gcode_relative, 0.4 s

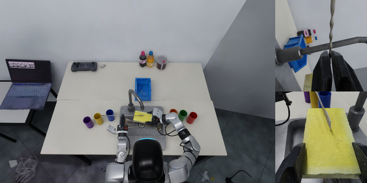R 333 -18 126, 17 90 -39, 98 -19 0, 58. L 328 130 169, 99 3 13, -13 -16 98, 4. Camera -86 32 1086, 54 1 -84, 0 -100 -1

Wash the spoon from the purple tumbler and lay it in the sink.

T1 G91 G1 X-0.9 Y11.5 Z15.1 A0.0 B0.0 C0.0 S34.8
T2 G91 G1 X0.0 Y0.0 Z0.0 A0.0 B0.0 C0.0 S0.0
